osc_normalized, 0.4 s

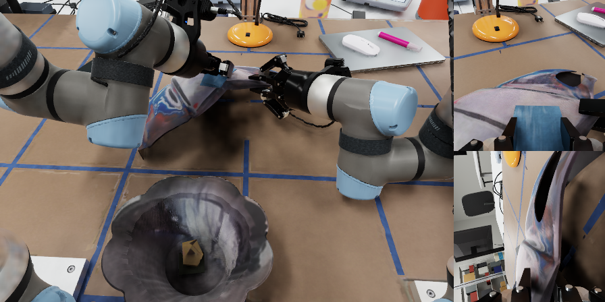R 507 -14 86, 67 66 -34, -33 -15 -93, 22. L 503 66 119, 68 -39 -63, -44 -89 7, 44. Camera -68 11 481, 68 5 -73, 6 -100 -1

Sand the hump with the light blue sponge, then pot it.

[0.000, 0.000, 0.000, 0.000, 0.000, 0.000, 0.99, -0.047, -0.037, 0.001, 0.037, -0.044, -0.002, 0.90]
